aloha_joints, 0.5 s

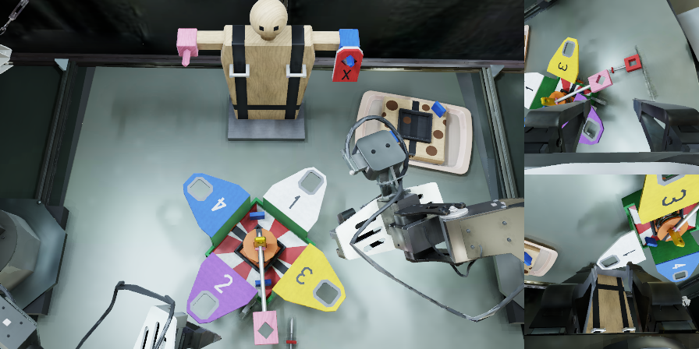R joints 8 -8 27 -30 59 87, 36 -105 171, 39 30 -87, -45 89 10, 31. L joints -39 -2 27 43 48 -44, -159 94 162, 16 -61 -77, -90 22 -36, 51. Camera -176 27 808, 40 0 -92, 2 -100 0
[-0.676, -0.040, 0.474, 0.748, 0.837, -0.761, 0.80, 0.139, -0.136, 0.465, -0.526, 1.035, 1.519, 0.49]

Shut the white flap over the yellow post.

[-0.849, 0.001, 0.532, 0.993, 1.046, -1.403, 0.81, 0.255, -0.273, 0.749, -0.884, 0.912, 1.758, 0.50]
